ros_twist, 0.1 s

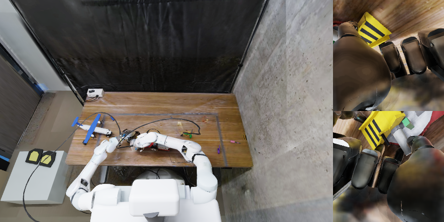R 444 140 21, 43 -38 -82, -14 -92 36, 13, tips -24 -150 235, -24 -171 237, -7 -144 142, 13 -146 138, 32 -150 128. L 506 176 19, -7 -42 -90, 99 -15 0, 47, tips -37 141 234, -38 201 235, -12 152 144, 5 158 133, 24 162 123. Camera -106 -29 1373, 55 -2 -83, -2 -100 2

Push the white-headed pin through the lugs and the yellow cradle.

right_twist: {linear: {x: 0.000, y: 0.000, z: 0.000}, angular: {x: 0.00, y: 0.00, z: 0.00}}
right_gripper: {position: 0.023}
right_thumb: {thumb_x: 0.000, thumb_y: 0.000, thumb_z: 0.000}
right_index: {index_x: 0.000, index_y: 0.000, index_z: 0.000}
right_middle: {middle_x: 0.000, middle_y: 0.000, middle_z: 0.000}
right_ring: {ring_x: 0.000, ring_y: 0.000, ring_z: 0.000}
right_little: {little_x: 0.000, little_y: 0.000, little_z: 0.000}
left_twist: {linear: {x: 0.000, y: 0.000, z: 0.000}, angular: {x: 0.00, y: 0.00, z: 0.00}}
left_gripper: {position: 0.075}
left_thumb: {thumb_x: 0.000, thumb_y: 0.000, thumb_z: 0.000}
left_index: {index_x: 0.000, index_y: 0.000, index_z: 0.000}
left_middle: {middle_x: 0.000, middle_y: 0.000, middle_z: 0.000}
left_ring: {ring_x: 0.000, ring_y: 0.000, ring_z: 0.000}
left_little: {little_x: 0.000, little_y: 0.000, little_z: 0.000}
